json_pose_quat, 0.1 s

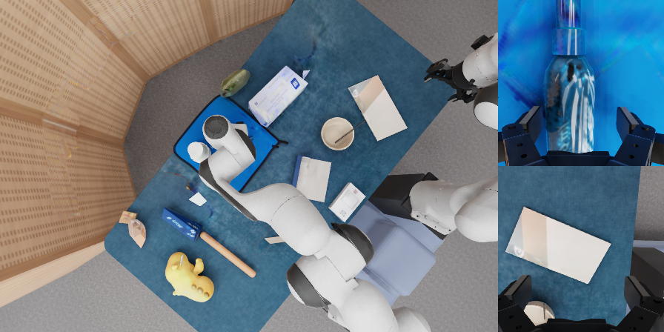R 317 -429 287, 0 0 -100, -100 -2 0, 85. L 731 104 29, -1 0 -100, -74 68 1, 66. Camera 569 161 1167, 3 -4 -100, -76 -65 0
{"right": {"position": [0.317, -0.429, 0.287], "rotation": [0.001, 0.714, -0.700, -0.001], "gripper": 0.085}, "left": {"position": [0.731, 0.104, 0.029], "rotation": [0.002, 0.403, -0.915, -0.002], "gripper": 0.066}}

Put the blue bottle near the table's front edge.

{"left": {"position": [0.741, 0.105, 0.024], "rotation": [-0.002, 0.415, -0.910, -0.003]}}
